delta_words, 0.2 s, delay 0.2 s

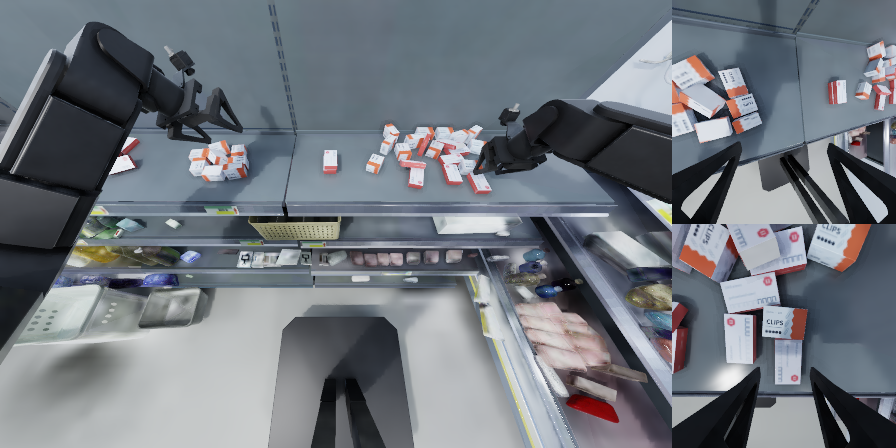R 404 356 375, 0 97 26, 100 0 1, 56. L -256 258 389, 38 87 32, 92 -36 -13, 99. Base. Camera 409, 0 86 51, 100 0 0

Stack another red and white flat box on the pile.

R right 1 down 10 tipaway 1 close 1 L right 0 tipaway 0 B500500500
